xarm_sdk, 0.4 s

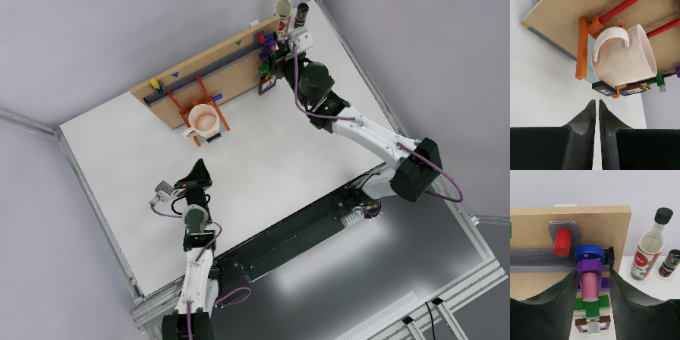R 509 -200 289, 100 -1 -1, -1 -100 -2, 33. L 354 148 161, 97 -21 -12, -2 -58 81, 3. Camera 166 55 958, 10 -6 -99, -49 -87 1
right.set_servo_cartesian([509.5, -199.9, 288.8, -127.3, -88.9, -53.2])
right.set_gripper_position(328)
left.set_servo_cartesian([353.7, 147.6, 160.6, 98.6, -34.9, 72.9])
left.set_gripper_position(25)

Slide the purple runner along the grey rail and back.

right.set_servo_cartesian([509.5, -202.5, 288.0, -150.9, -89.2, -29.8])
right.set_gripper_position(324)
left.set_servo_cartesian([353.8, 147.7, 160.8, 98.6, -34.9, 72.9])
